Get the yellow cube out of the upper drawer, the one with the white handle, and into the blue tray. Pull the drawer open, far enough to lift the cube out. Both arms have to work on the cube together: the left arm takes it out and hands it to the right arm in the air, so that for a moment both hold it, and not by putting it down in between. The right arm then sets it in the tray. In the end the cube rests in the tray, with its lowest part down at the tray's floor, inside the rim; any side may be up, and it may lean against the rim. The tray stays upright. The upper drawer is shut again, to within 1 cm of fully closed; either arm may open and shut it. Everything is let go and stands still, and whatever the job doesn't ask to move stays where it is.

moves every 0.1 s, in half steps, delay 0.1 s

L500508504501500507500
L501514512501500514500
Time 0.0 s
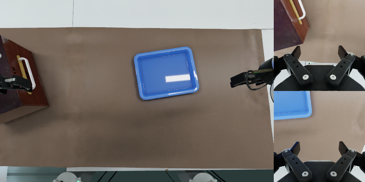C582 R604638272501599488600500506088e603577161 L399638268500599484600501506088e399579161

L500528521504502527494
L501540532505502539494
L504550540507502547488
L506554544509502552494
L504556548510502553489
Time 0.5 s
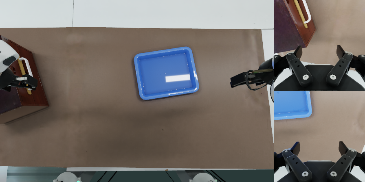C582 R604638272501599488600500506088e603577161 L398644272479597485597522504076e401580165

L503556547510502553495
L501554546510502553490
L500552547510502553495
L500552547510502553490
L501552550510502553495
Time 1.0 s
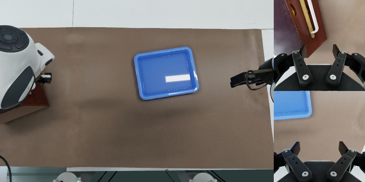C582 R604638272501599488600500506088e603577161 L399654280448585489585553505066e405583172

L499552549510504553489
L498550546510502553494
L495546545510502555488
L491544543510502555493
L482544543510502555492
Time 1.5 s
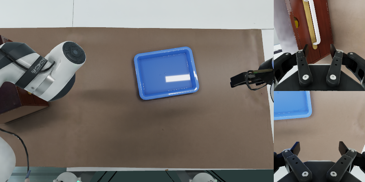C582 R604638272501599488600500506088e603577161 L398665287423564495564577506049e411589183

L474544541510500555500
L453544534510500550500
L436540527510500546500
L441528521508500536500
L442518512507500529500
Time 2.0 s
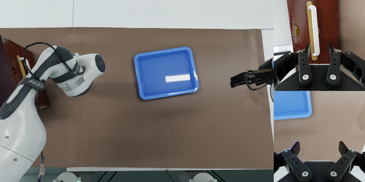C582 R604638272501599488600500506088e603577161 L391675291409542497541591508047e415597191

L447510506506502523500
L454502501506502519500
L460500499506504514500
L464500499505504512500
L469502504504504509500
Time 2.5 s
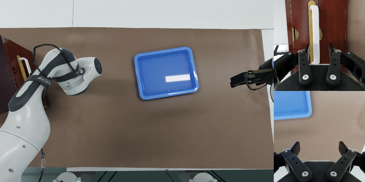C582 R604638272501599488600500506088e603577161 L381678292405531496531595509047e415600195

L472504506505504507500
L474504507504506505500
L476504508505506503500
L476506508505506503500
L474504507505506503500
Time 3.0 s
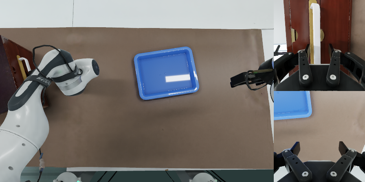C582 R604638272501599488600500506088e603577161 L378680292405529496529595509047e414600195

L481500506505506503500
L486498506505506503500
L492496507505506503500
L494496506505506503500
L494496506504506502500
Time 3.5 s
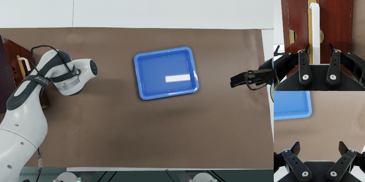C582 R604638272501599488600500506088e603577161 L376680292404529496529595509047e414600195

L494496506504506502500
L494496506504506502500
L494496506504506502500
L494496506504506502500
L494496503504504502500
L496494500
L497494496
L499492497
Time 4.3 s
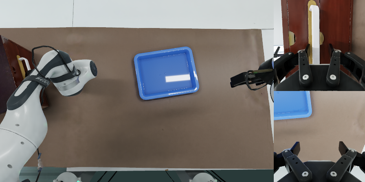C582 R604638272501599488600500506088e603577161 L375681293404528498528595510047e414600195

L501492498
L501492498
L501494498503502499460
L501494498503502499460
L499494497503500499460
L499494497503500499471
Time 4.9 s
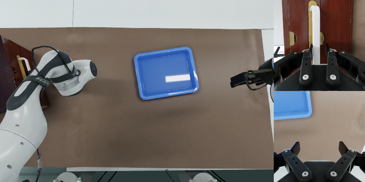C582 R604638272501599488600500506088e603577161 L375679293404528498527596511018e414599195

L504508497501502498483
L504508497501500498483
L504508497501500498483
L504508497
L504508497
L504508497
L504508497
L522508505
L541508513
L568508525
L593506533
